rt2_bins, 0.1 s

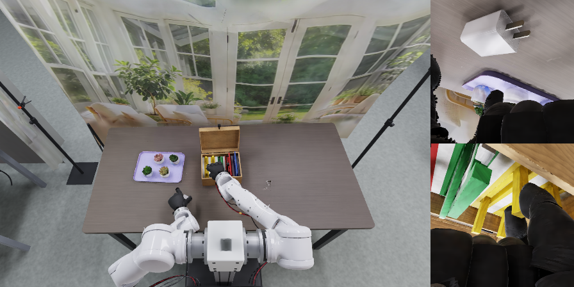R 493 57 104, 15 54 -83, -98 -2 -19, 6, tips 19 -132 190, 17 -154 185, -2 -123 118, 10 -123 107, 24 -120 99. L 364 221 58, 61 -35 -71, 50 87 0, 57, tips -38 105 201, -32 175 200, -28 122 116, -12 121 111, 6 120 103. Camera -180 16 1365, 57 1 -82, -1 -100 -2

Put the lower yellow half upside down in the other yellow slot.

0 128 128 128 128 128 128 202 128 128 128 128 128 128 128 128 128 128 128 128 128 128 128 128 128 128 128 128 128 88 128 128 128 128 128 128 128 128 128 128 128 128 128 128 128
